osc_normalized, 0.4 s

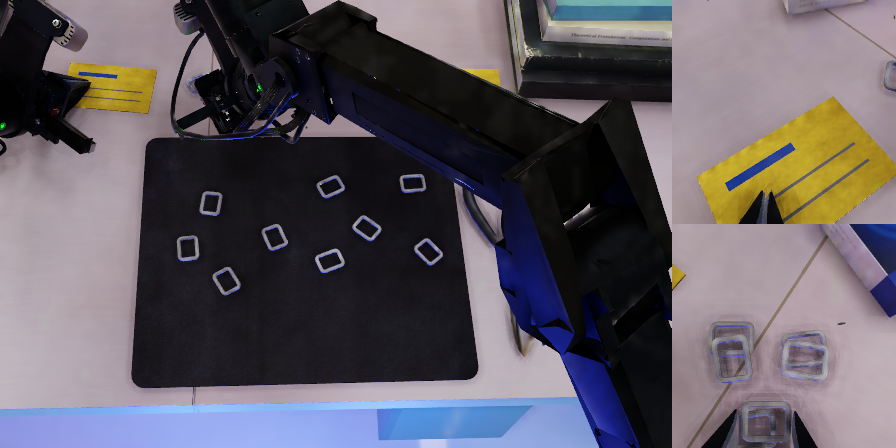R 501 34 18, 47 27 -84, 51 -86 1, 24. L 519 194 11, 63 -51 -59, -64 -77 -2, 0. Camera 4 -7 703, 46 -7 -89, -4 -100 5

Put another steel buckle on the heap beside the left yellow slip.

[0.005, 0.001, 0.007, -0.008, -0.001, 0.001, 1.00, 0.000, 0.000, 0.002, 0.000, 0.008, 0.000, 1.00]
